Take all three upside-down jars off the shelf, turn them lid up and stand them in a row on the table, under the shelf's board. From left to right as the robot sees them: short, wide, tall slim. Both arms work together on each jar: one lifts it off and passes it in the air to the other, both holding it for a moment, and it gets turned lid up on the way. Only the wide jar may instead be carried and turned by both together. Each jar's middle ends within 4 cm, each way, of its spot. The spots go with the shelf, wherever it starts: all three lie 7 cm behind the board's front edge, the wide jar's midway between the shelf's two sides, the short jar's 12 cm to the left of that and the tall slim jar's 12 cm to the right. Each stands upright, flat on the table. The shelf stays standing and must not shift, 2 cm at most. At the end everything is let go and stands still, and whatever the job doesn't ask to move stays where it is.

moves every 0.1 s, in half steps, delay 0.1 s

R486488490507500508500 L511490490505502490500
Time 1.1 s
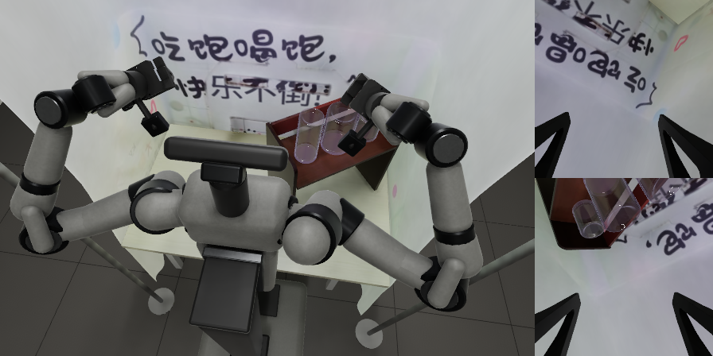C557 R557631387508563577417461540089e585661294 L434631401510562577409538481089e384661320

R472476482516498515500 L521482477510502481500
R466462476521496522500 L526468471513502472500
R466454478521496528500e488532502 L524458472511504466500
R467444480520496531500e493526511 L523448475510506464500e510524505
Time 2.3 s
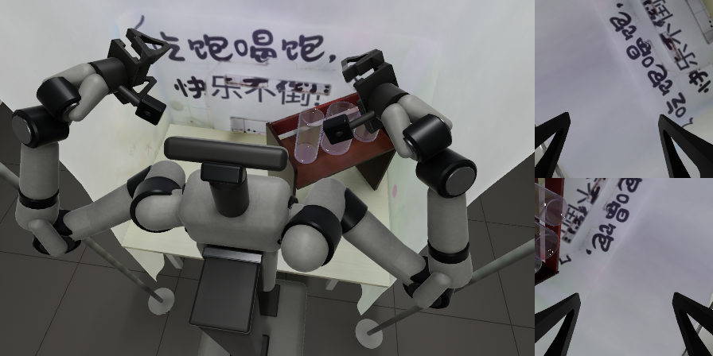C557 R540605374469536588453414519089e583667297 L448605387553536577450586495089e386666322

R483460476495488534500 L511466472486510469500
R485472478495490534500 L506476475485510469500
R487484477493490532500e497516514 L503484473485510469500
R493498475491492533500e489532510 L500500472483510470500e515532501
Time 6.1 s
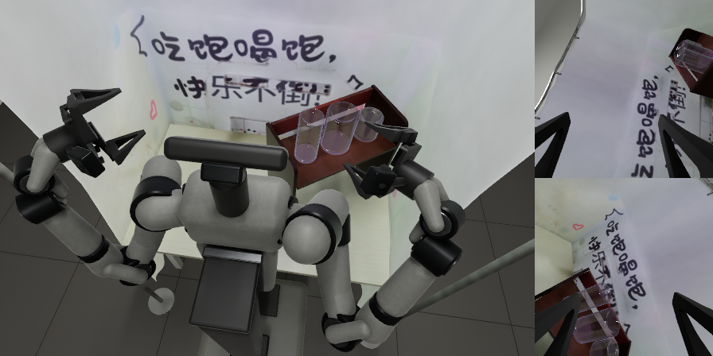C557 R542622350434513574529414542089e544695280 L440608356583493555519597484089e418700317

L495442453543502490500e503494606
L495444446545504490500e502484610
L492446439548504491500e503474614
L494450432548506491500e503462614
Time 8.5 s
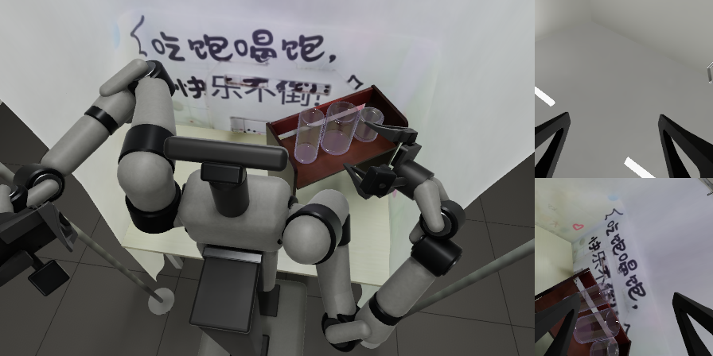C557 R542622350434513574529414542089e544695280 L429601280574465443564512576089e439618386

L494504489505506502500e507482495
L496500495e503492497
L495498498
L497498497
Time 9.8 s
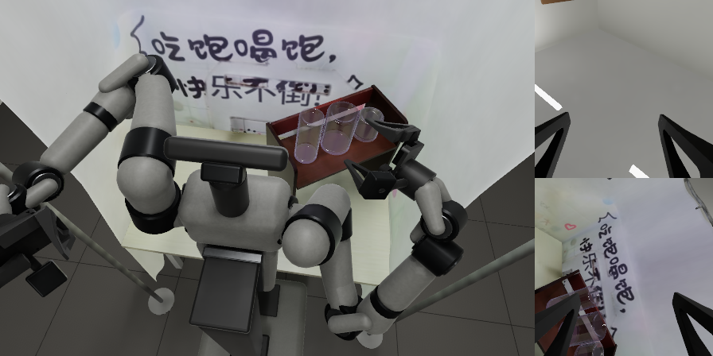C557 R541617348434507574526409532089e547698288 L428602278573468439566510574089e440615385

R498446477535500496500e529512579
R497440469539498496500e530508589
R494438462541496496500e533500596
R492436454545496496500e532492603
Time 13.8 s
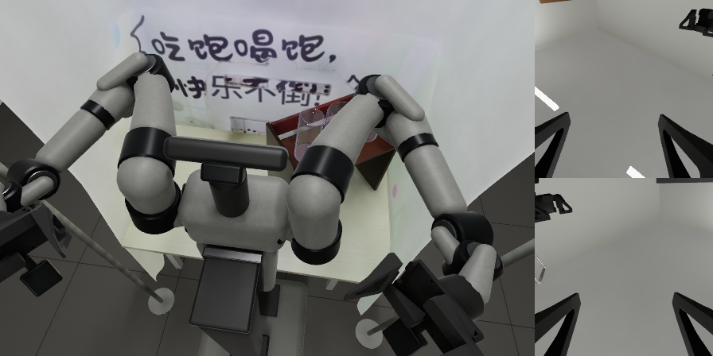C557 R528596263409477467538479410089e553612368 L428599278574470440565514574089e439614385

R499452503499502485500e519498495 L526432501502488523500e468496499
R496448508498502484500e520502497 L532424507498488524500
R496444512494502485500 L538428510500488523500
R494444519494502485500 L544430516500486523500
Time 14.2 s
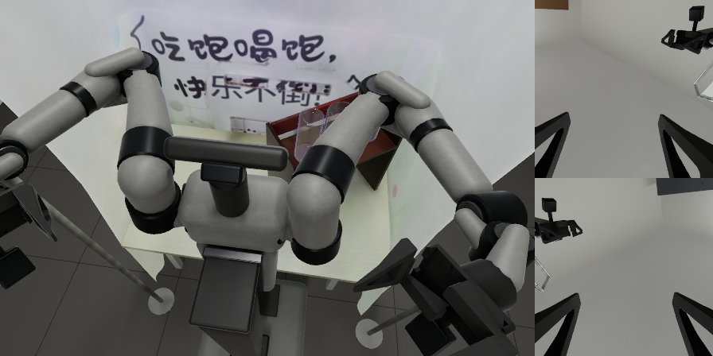C557 R528585263406488467535473410089e555610367 L435583278583484446556525579089e434611384

R489446523497502486500 L549430523499486526500e467494497
R486448531494502485500 L557432532499484526500e463502499
R488450536494502485500e510508505 L563430543496484523500
R490460538496502489500e515518505 L558448543496486518500
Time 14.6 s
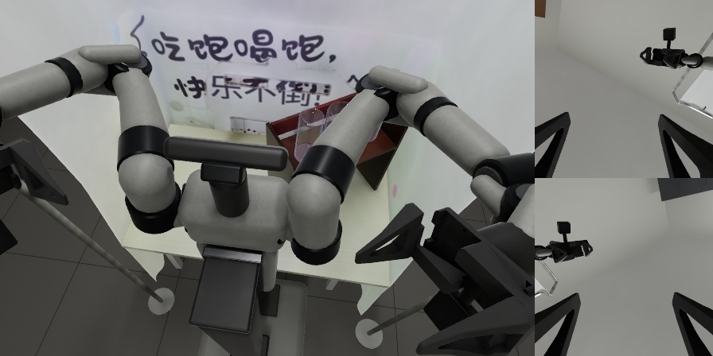C557 R526574268405497467531466411089e554608368 L446569283589501454542536583089e429608383

R490466538493502494500 L551464541497488516500e474506499
R489472534495502493500 L546468538497488514500e464510496
R495484521 L529478526496492508500
R498486524497500497500e514522503 L529486526498494507500
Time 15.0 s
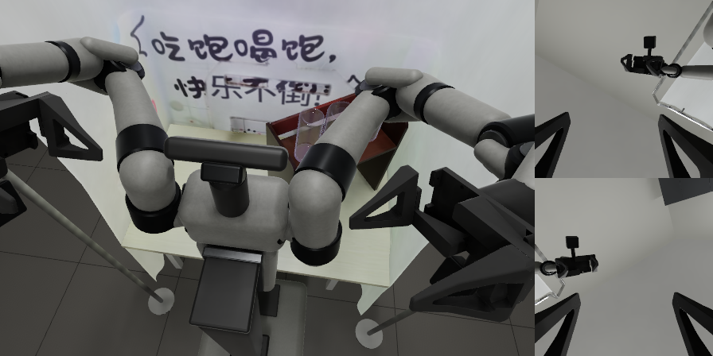C557 R524567274405502468529461413089e555610369 L457561291592511462530543585089e425608383

R493484534496500495500e517528506 L543482535499492509500e478508497
R492478541492500495500 L553478547497490514500e470506494
R497490522 L527486528498494507500
R498492524497500499500 L529490528498494505500
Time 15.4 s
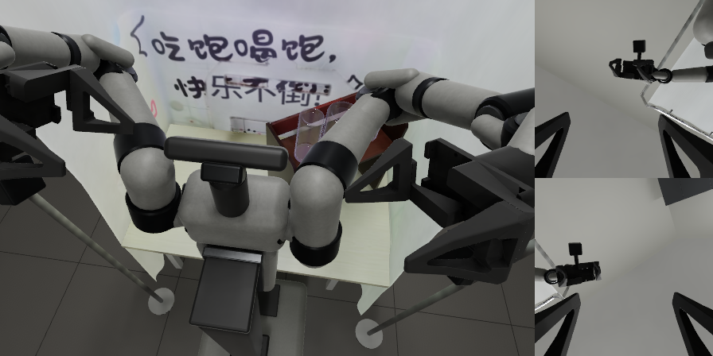C557 R522563280406504467528457414089e557614370 L466558297593517467522546586089e422608382

R498488535497498497500e511526507 L542490538498492507500
R498484546492498496500e514532508 L554490548496490512500e476504492
R501490527493500498500 L528494530498494507500e468504488
R501494525496500499500 L529496532498492505500
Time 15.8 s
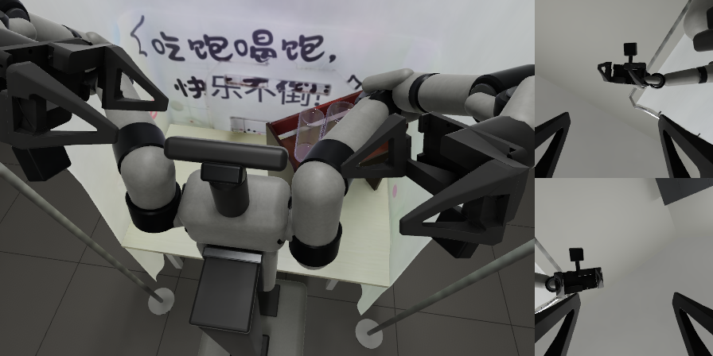C557 R522561286406505466528454416089e557617372 L474556304593523471515549586089e420608382

R502492535496500499500 L543498542499492509500
R503490544493500498500e512534504 L553498551496490512500
R504496528e520528497 L526498531498494505500e482500492
R504498528494500500500 L526504531500494506500e479500490
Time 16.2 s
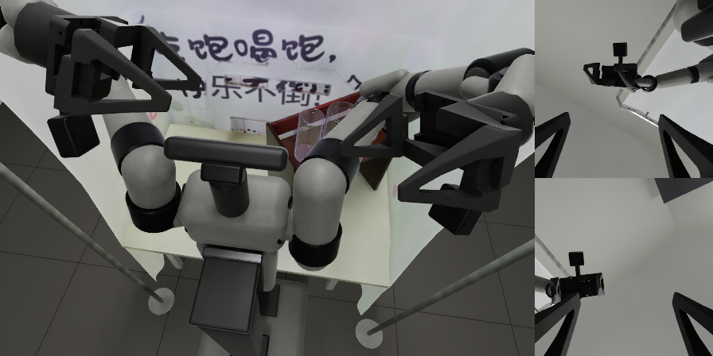C557 R522559292406504465528451418089e558621373 L483556312593528476507551586089e418608381

R505498532493498498500 L540506545499492509500
R507498542491498499500 L550506556498490511500
R506500528e515526499 L524502532500494506500
R507500530496500501500e518530496 L524506532500494506500e486496492
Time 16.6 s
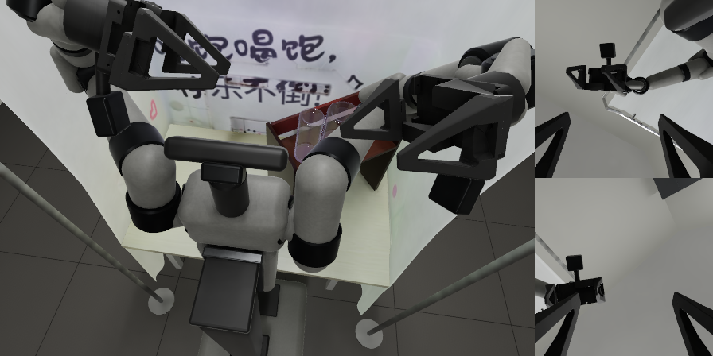C557 R523558298407503464529447421089e559625374 L491557320592534480499553585089e416608380

R507500536494500500500 L535512545501490508500e486494490
R511500541491496499500 L547514557498488511500
R510502526494498500500 L522506532500494506500
R508504527494500502500e515530494 L522510530502494506500
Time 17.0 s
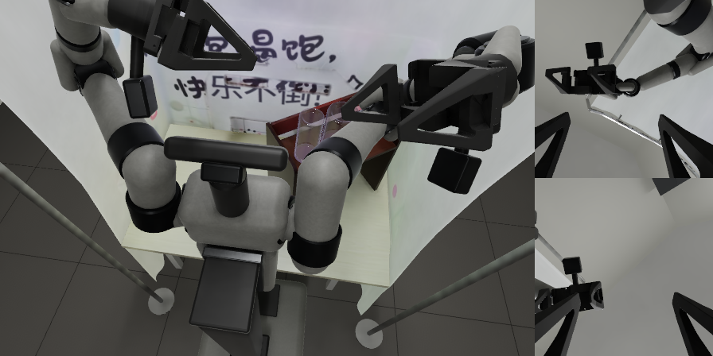C557 R524558304407501462530443423089e561630374 L498559329591539485491554584089e415607379

R508506533494500500500e517536494 L531518544503490509500
R509504541489498500500 L539522560500488513500e495492491
R509504524494498500500 L519510535500494506500e489492487
R509506524496498501500 L519514534502494506500
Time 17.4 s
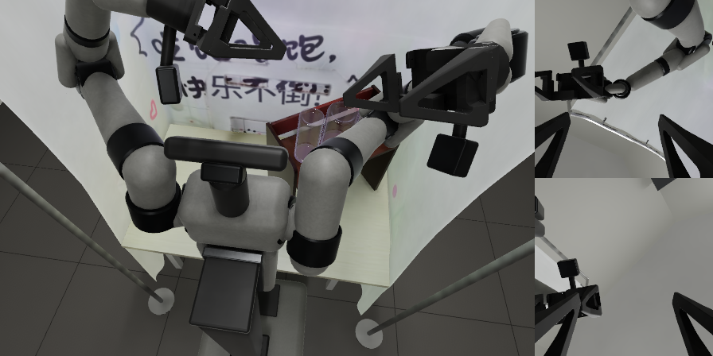C557 R525558310408499462531440427089e562636373 L505563338589545491482553583089e416606379

R510508533494498502500e511532494 L527522545503492509500
R511508543490498502500e514540491 L534528558500488513500
R513508540488498502500 L531530555502488512500
R511510536491496503500 L529534551503490514500e500492494
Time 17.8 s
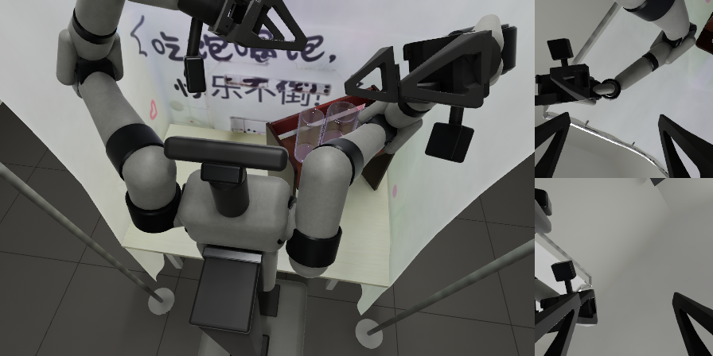C557 R527559317408496461533436430089e563641373 L511567348586551497472551581089e416605378

R508510529494498502500 L521528541502494510500e497490491
R508510529494498502500e511530490 L519528540503492509500
R507512531492498503500e514532486 L521536541504492511500
R511510536488498502500 L523546545505490513500
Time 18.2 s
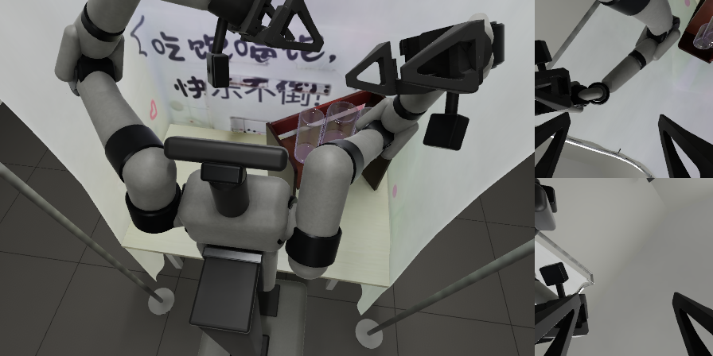C557 R528560323409492459536434434089e563647373 L516574357581558503463547580089e416604377

R512512532490498502500 L520546542506492511500
R512514532492498503500 L518554538505492513500e497500497
R512516534492496503500 L518560538505492513500e496498495
R509512524494498502500e510526486 L509540524505496509500
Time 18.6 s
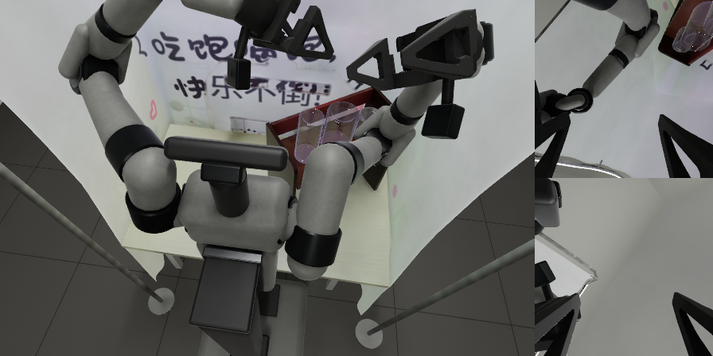C557 R530562329410488458538430439089e564653371 L520584366575565511453542578089e417605378

R509512524492498503500e515526482 L507540519505498509500
R508514527491498503500 L510554528507494512500
R511514530491498503500 L513564529506494515500e500502500
R512516527492498503500 L510560528507494512500e497502497
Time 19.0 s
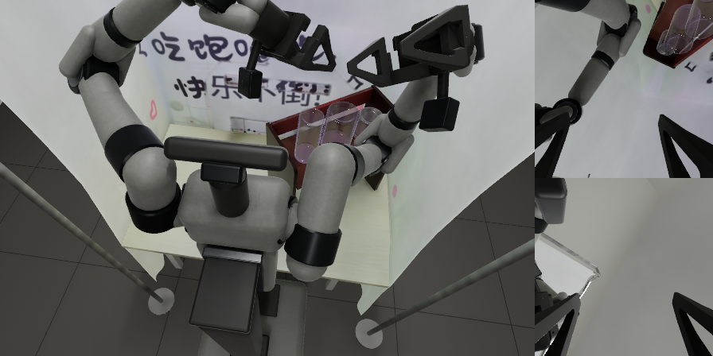C557 R532564335411483458540427444089e564658369 L523594372570570516447535577089e416605378

R510518528492498503500 L508560527509494512500
R510518533491498505500e506532483 L506564528507494512500
R507512519495498504500e514522480 L502540518503496508500
R507512519492500503500 L502542516503496508500
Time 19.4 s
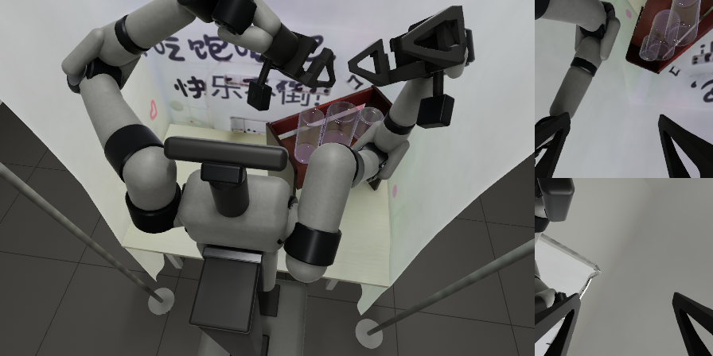C557 R534566340412479457543426449089e564663368 L524606378563575523441527576089e416607378

R508516523492498503500 L504554522506496511500e497504499
R509520531491498503500 L504572528505496513500e498508501
R506514517494500502500 L502538516505496507500
R508514516494500502500 L498536513505498507500
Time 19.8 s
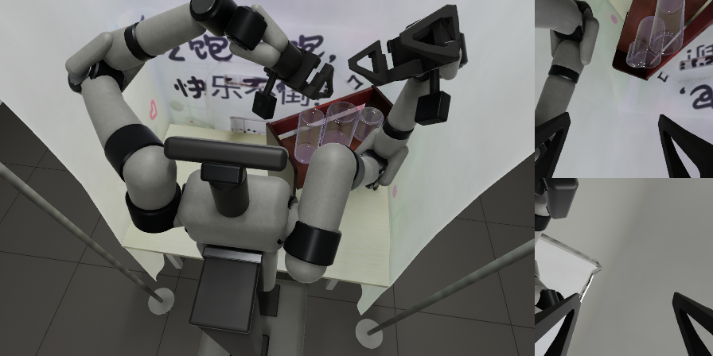C557 R535568344413475458545424453089e565667366 L525617383556578528436520574089e416608379

R508518523492498503500e506524481 L497554522507496508500
R508522529491498503500e507530478 L497570527506494511500
R507514519492500503500 L498542513502498506500
R508514516493498505500 L497540514504498505500e495504498
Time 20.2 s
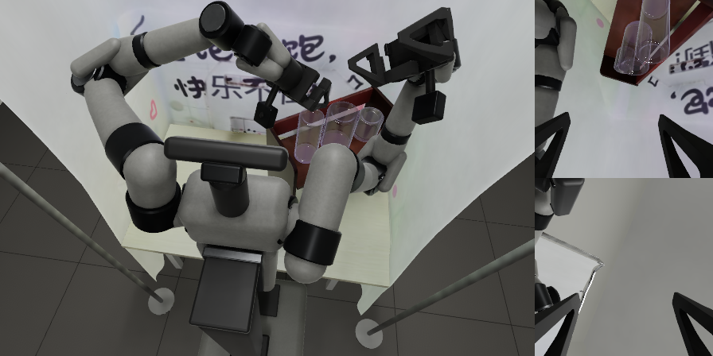C557 R536571349414471459546422457089e565671363 L525628387551580532433514573089e416611380

R510520522491498505500 L496554518507496508500e496508499
R510524526489498506500 L492568524506496511500
R506516515495500504500e506516483 L495538517504498505500
R506516515495500504500e508516482 L494542513502498506500
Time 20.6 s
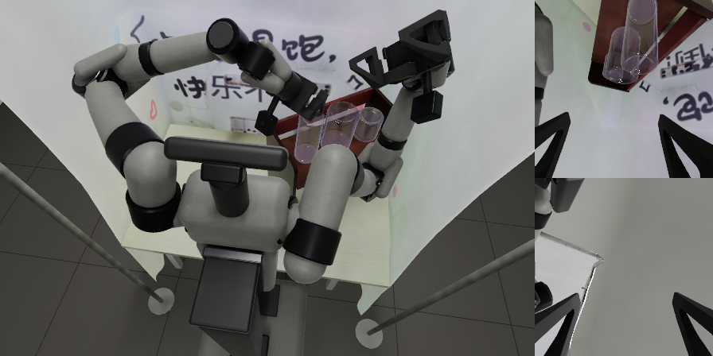C557 R538574353415466459550422463089e564675361 L524638392546581537430507571089e416614381

R507520519492500503500 L494546513506496504500
R509522520491498503500 L492554514504496505500e494516500
R507518514494498502500 L493540511503498503500e495506498
R504512511496498501500 L495524510503498503500
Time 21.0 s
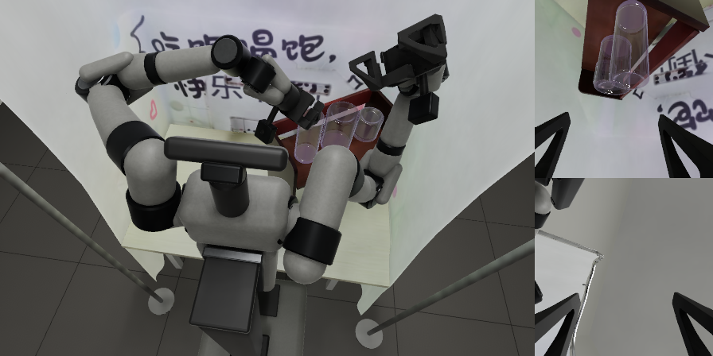C557 R539577357416462461552421467089e564679358 L522647395543581540429503570089e415618381

R503512509496500501500 L498518505
R505512509e507510485 L499520504503498501500
R505512507497500503500e509510484 L499520503
R505510507 L498516501
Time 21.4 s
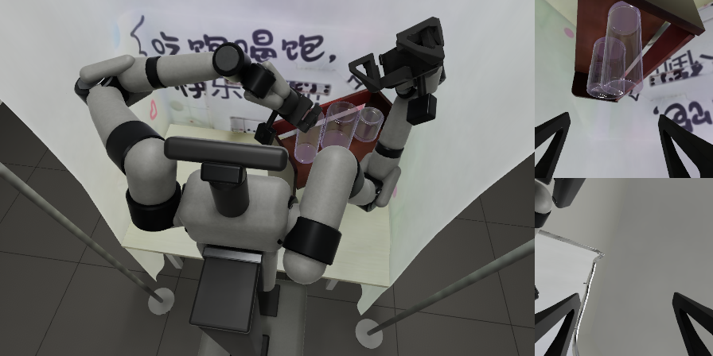C557 R540579358417460462553421468089e564680357 L522651397541580543428500569089e414619381

R504510505 L499514503e496494495
R502510506498500501500 L499514503502498499500e495492493
R505508507496498501500 L498510505
R504508505 L499508503
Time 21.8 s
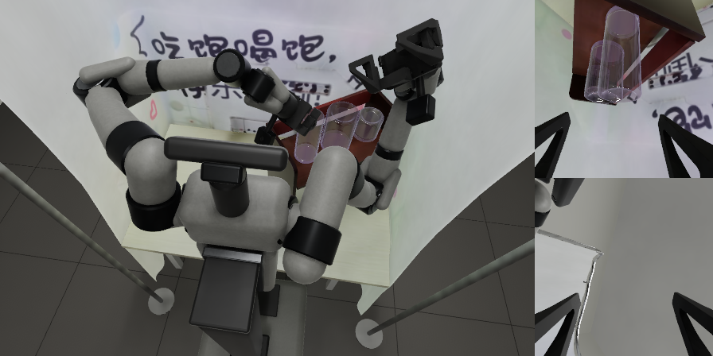C557 R540580360417458462554421470089e564681355 L521654398541580544427500568089e414619381

R503506503 L499508498
R503504501 L501504497
R502504499e507502491 Le501492497
R502504499e507502491 Le501492497
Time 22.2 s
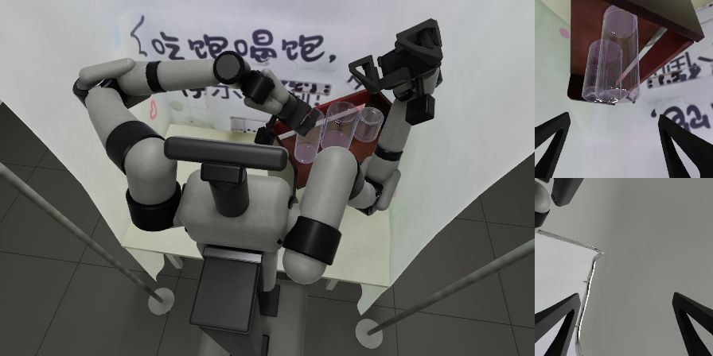C557 R540580360418458462554421471089e564682355 L521655398541580544427500568089e413619380

R502504499
hold
hold
hold
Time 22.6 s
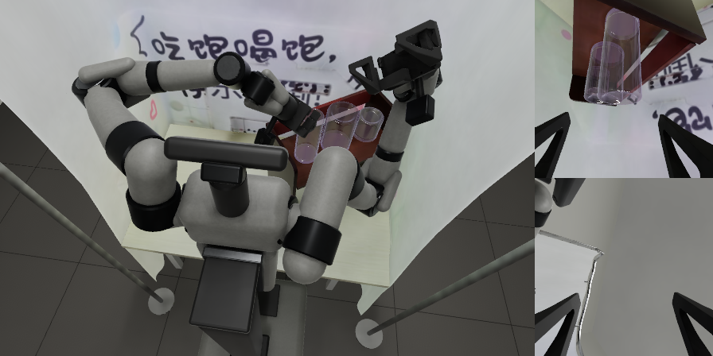C557 R541581360418458462554421471089e565682354 L522655397541580544427500568089e413619380

hold
hold
R503510509495500504500 L505516509502500499500
R509522518491500505500 L511532517504498499500
R515536529486498509500 L519554517501500497500
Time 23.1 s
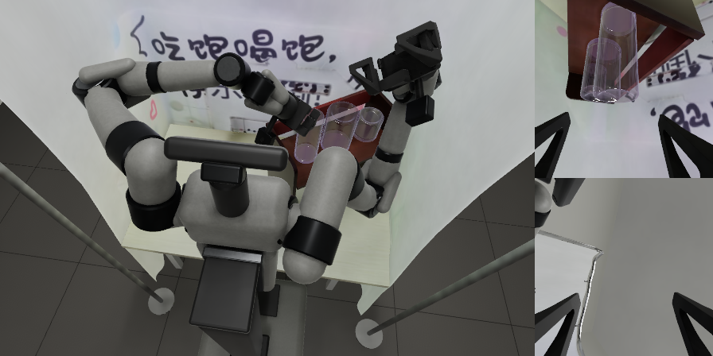C557 R541582361418456463555421473089e565683353 L522657399541579546426498568089e414620381

R517542534484498510500 L527558520502500495500
R520548537483498513500 L530560523
R519548534483500511500 L530554519497500497500
R513532525488500507500 L523532511e519512510
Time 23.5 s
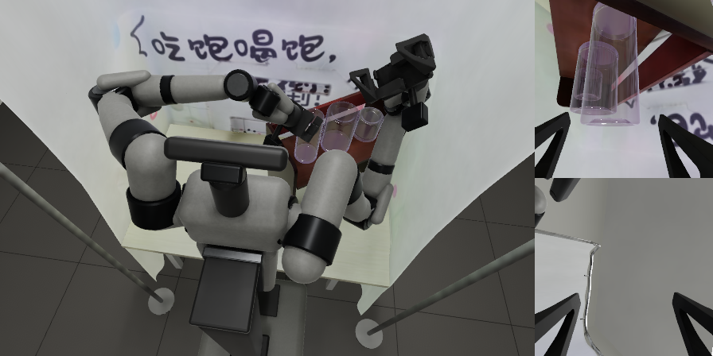C557 R545590368423446466561423483089e561690348 L526668405541577549425498566089e416628384

R509528520491500505500 L520524503497500499500e517502506
R509526518491500505500 L518518508
R511528517490502508500e499516475 L518520508500498500500
R510522516491500505500e503512478 L515520505
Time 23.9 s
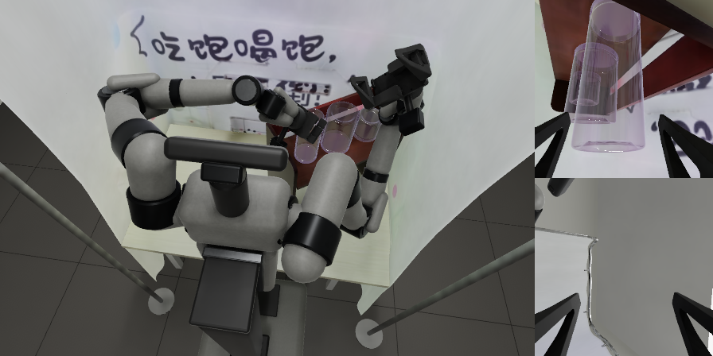C557 R547596372425441470565425488089e559694344 L529673408541577549424499565089e420631385

R507516512492500503500 L511516502
R506512511 L509514501498500501500
R505512509495500504500 L508512499
R505512509 L508512499498500501500
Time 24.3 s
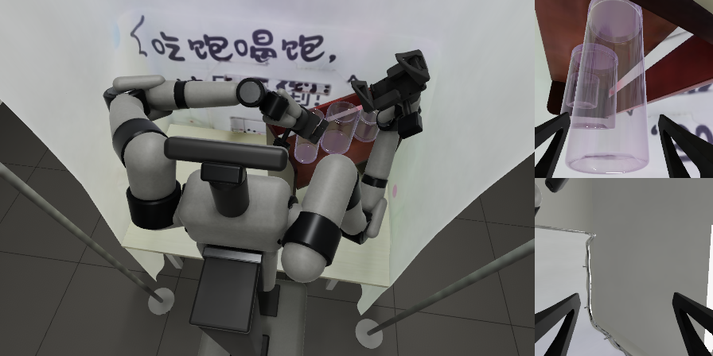C557 R548599374427437473567426491089e559696341 L530675409541577550423499564089e421632386

R503514508497500503500 L509512501
R505512507497500503500 L509512501498498501500
R504508505e506502487 L508508497
R501504504e510498492 L503506497
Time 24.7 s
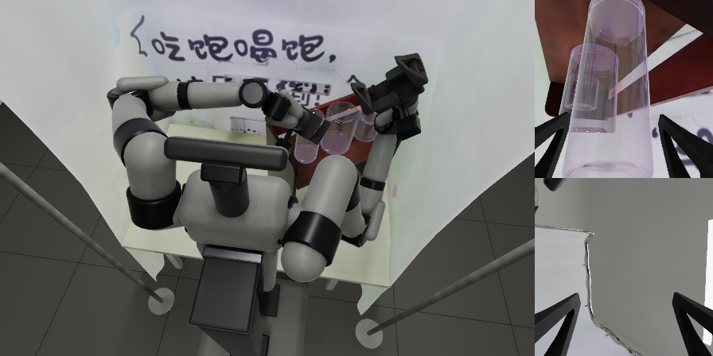C557 R549602375428435474568427493089e558697340 L532677410540577550423499563089e423633387

L503504497e502492499
L503504497500502500463e502492499
L501502497500502500463
L501500497500500500478
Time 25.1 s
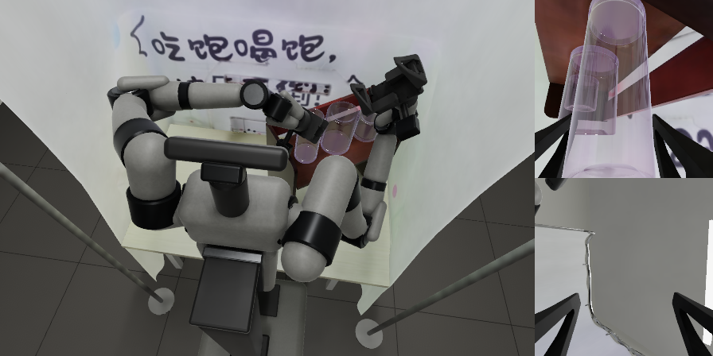C557 R549602375428436474568427493089e559697339 L532677410540577550423499563070e423633387

L501502497500500500488
L501502497500500500488
L501502497500502500488
hold
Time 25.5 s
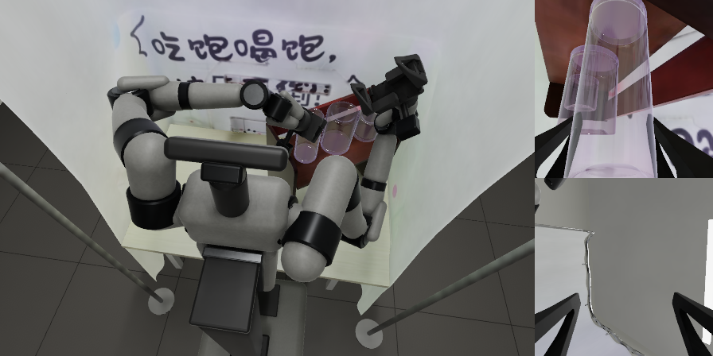C557 R549602375428435474568427493089e559698338 L532677410540577550423499563065e423633387

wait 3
R509524512491500505500 L499490498497494499490
R517546524485500512500 L501478496497490499490
R524564532480500516500 L501464496492486496490
R524564530480500516500 L505456490485488493490
R518552521485500512500 L505458496487490494490
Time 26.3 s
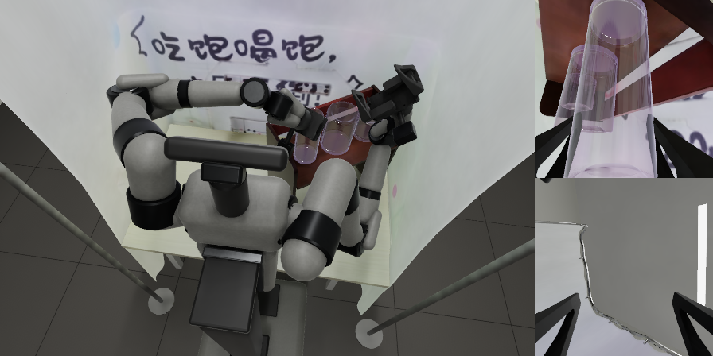C557 R553611380434427481574433501089e556701334 L531674409537580548419503558065e423631387

R516548520486500509500 L504464492482490492490
R516550520486498509500 L503464484472490489490
R516554520485498512500 L502462487468492488490
R515552518487500511500 L495468487466492489490
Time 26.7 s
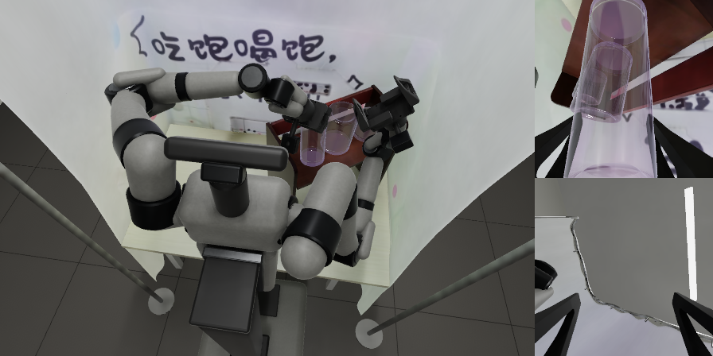C557 R556621385440420488579439509089e552704328 L533667404541584535417518552065e423629387

R514548514488500509500 L492470490466494489490
R515546512488500509500e495506474 L491470488466494489490
R512544510488500509500e497506475 L491468488466496489490
R513544512488500507500 L488468485465498487490
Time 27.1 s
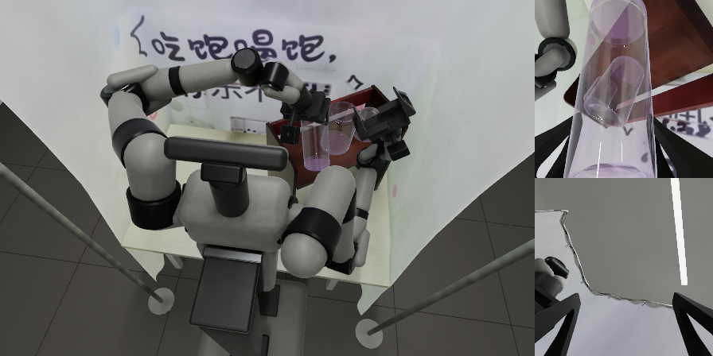C557 R560630388447415495584447514089e550707324 L532662400546588515417536543065e421630387

R512542510489500506500 L485468488465500487490
R512544509489500506500 L484472487464500490490
R508544505489500506500 L486470490466500489490
R508544504489498506500 L488468490465502487490
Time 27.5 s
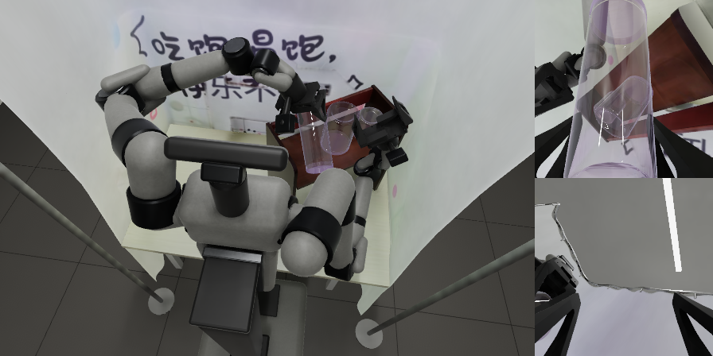C557 R563639390452413502586453518089e548708320 L530657395552585492421552532065e418631386

R505542502491498505500 L490468491465502485490
R503542501491498503500 L495468491467502485490
R499538498492498503500e504500475 L498468494467502486490
R498538494492498503500e505500473 L501468497467500485490
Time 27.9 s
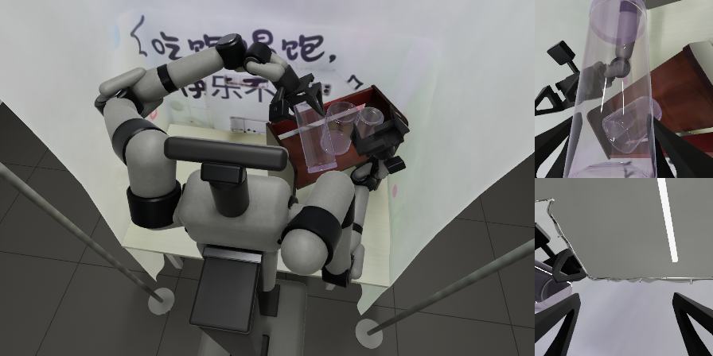C557 R564647391455411507588458522089e547709316 L529651391559575470426565519065e417634386

R491536493492498501500 L507470502467500485490e508538505
R488534491494498500500 L516470496466504483490e517542511
R483530489496496499500 L523474500466504483490
R482524485496496501500 L527476503469502484490
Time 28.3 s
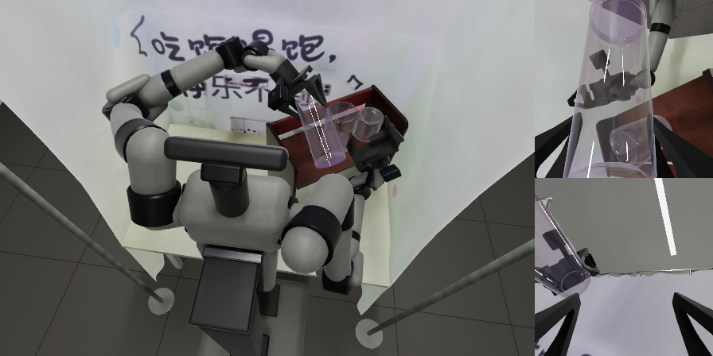C557 R563654390457410511588461526089e546709311 L531646391565559453434575502065e419640387

R477520483498494501500 L532478505468502482490
R474512482e504496477 L534478507468502482490
R483504487e513494484 L523486504479500489490
R486500490499496498500 L518488502484500491490
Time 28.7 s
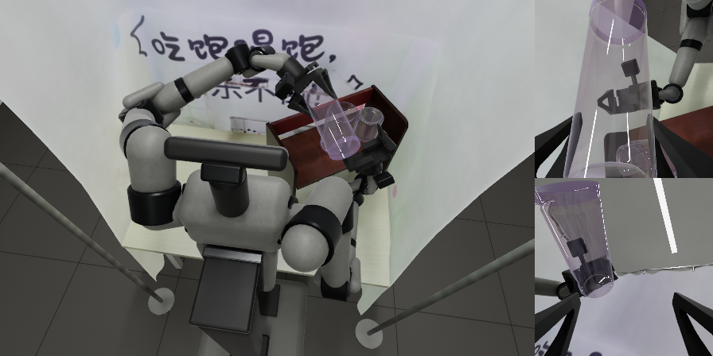C557 R559658387458410512588462528089e545709307 L537643392570542442441580486065e424647389

R486496490 L519488506481500490490
R486498492502496499500 L521488505481500490490
R487498494 L517492505485500493490
R490496495 L510490503492500495490
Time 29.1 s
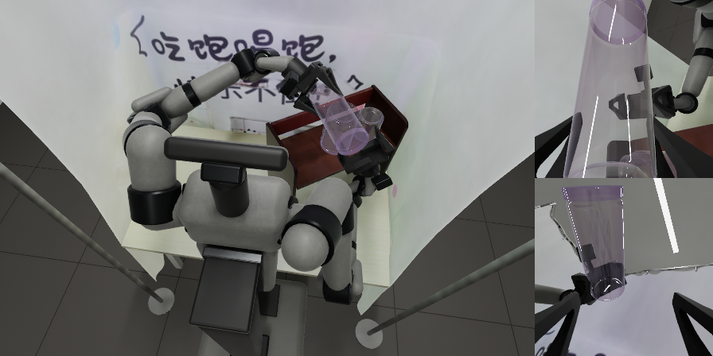C557 R558658386458410511588463530089e546709305 L540642392572532438445580477065e428651389

R490496495e514494493 L510490505492500495490
R487496494501498497500e517494494 L511492507489500493490
R490494495 L513492506487500494490
R493494494 L512492504489500493490
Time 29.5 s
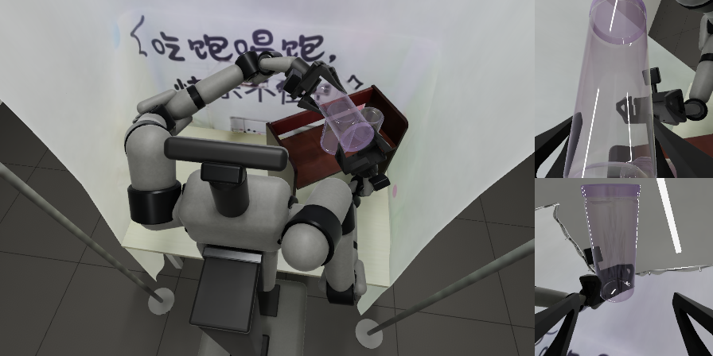C557 R556658386457410510587462531089e548708304 L543641393572526436447580473065e430653390

R494496496 L507492502494500496490e510516498
R495496498 L503494501
R495496498 L499494504
R495496498 L498492505
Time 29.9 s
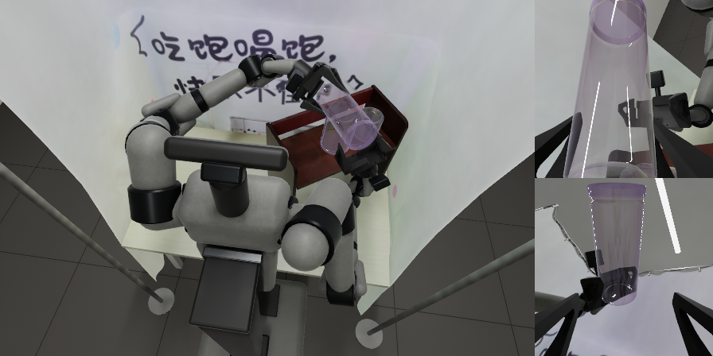C557 R556658385458410510587462531089e548708304 L544642393573522435448580469065e432655390

R495496498 L498492505
R495498498 L498492505
L499496503
hold
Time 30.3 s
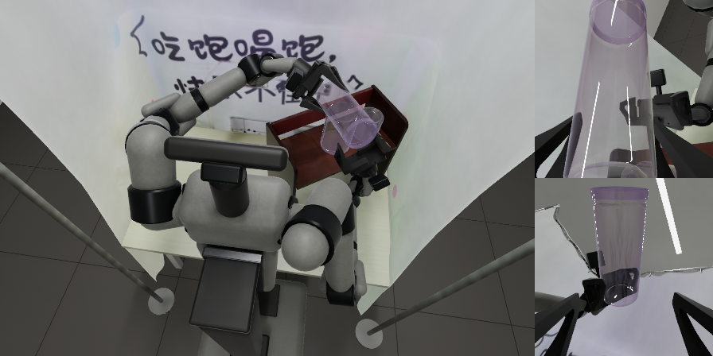C557 R555657385457410510587462531089e548708304 L544641394573522435449580469065e432655390

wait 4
R489488498503496501500
R478476497503492501500 L502500499
R472460500502492499500 L502502499
R474452503502492499500 L502504499
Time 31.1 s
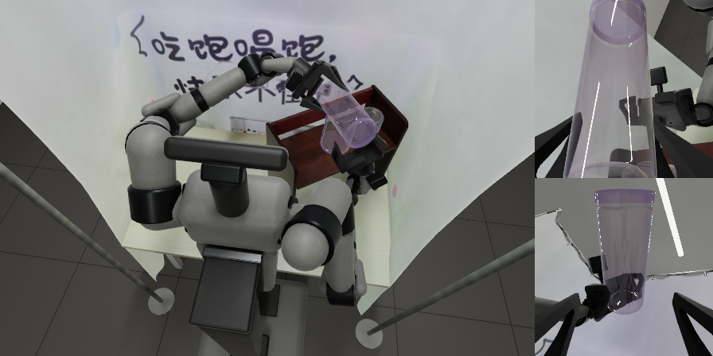C557 R552654384457410507586461532089e548708304 L544641394573522435449580469065e432655390

R474448505502494499500 L503506501
R479454506 L504506501
R484464504501496497500 L504506499
R489472504 L502508499
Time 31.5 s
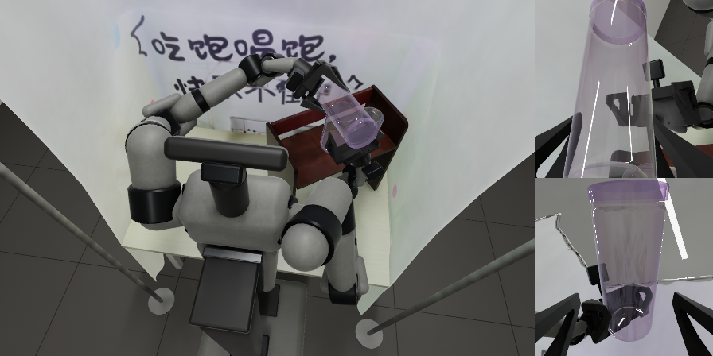C557 R547645384457410505585461534089e549707304 L544641393573521435449580469065e432656390

R489474506 L503508501
R491476505 L503506501
R493480505 L502506499
R495484504e515494505 L502506499
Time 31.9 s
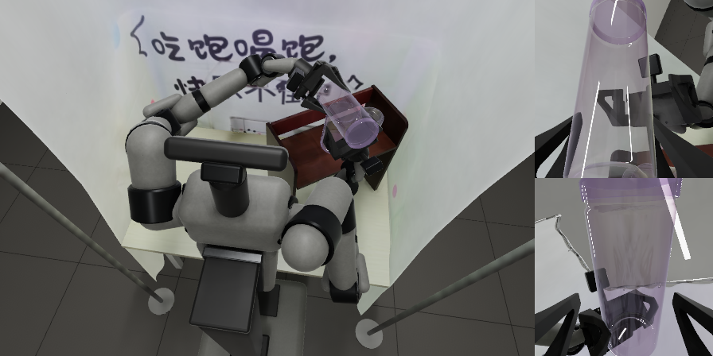C557 R545641385456410505585460535089e550707305 L545641393573521435449580469065e433656390

R495484504e517494505 L502506499
R492484503 L500506500
R494484500 L501504497
R496488501
